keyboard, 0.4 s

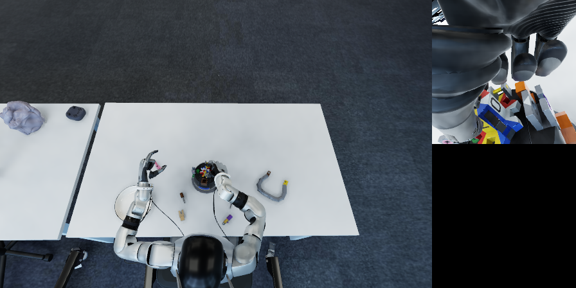R -22 969 380, -84 52 12, 17 5 98, 35, tips -39 71 131, -37 119 130, -32 75 77, -47 78 73, -57 81 60. L -218 843 376, 85 -2 52, -46 -52 73, 60, tips 9 62 135, 6 137 131, 14 81 76, 29 84 75, 42 84 66. Camera 1121, 2 88 48, 100 -2 0

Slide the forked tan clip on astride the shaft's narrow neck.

R> r2 z4 L> z4
